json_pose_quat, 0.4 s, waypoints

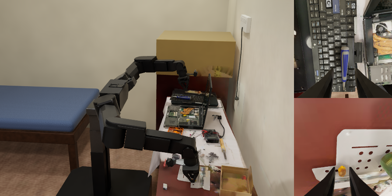R 559 -491 17, 14 13 -98, 6 99 14, 24. L 523 441 130, 28 -1 -96, -15 -99 -4, 37. Base. Camera 500 -1645 807, -12 93 -34, 99 12 0
{"right": {"position": [0.559, -0.491, 0.017], "rotation": [0.069, 0.035, 0.995, 0.068], "gripper": 0.024}, "left": {"position": [0.523, 0.441, 0.130], "rotation": [0.007, -0.987, 0.079, -0.143], "gripper": 0.037}, "base": [0.000, 0.000, 0.000]}

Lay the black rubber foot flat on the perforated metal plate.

{"right": {"position": [0.551, -0.491, 0.103], "rotation": [0.064, 0.046, 0.995, 0.063], "gripper": 0.025}, "left": {"gripper": 0.038}}
